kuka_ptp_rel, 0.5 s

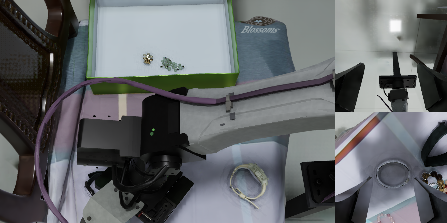R joints 86 111 78 -46 -16 -52, 6 -22 34, -26 20 -95, 65 76 -2, 66. L joints 10 86 110 -87 6 9, 277 440 300, 45 -2 -89, 0 -100 2, 87. Camera -115 -40 698, 36 -2 -93, -5 -100 0

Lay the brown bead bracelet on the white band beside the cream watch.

R: PTP_REL {A1 -2.97, A2 10.50, A3 12.86, A4 -6.51, A5 1.91, A6 -9.49}
R: GRIP(40.2)
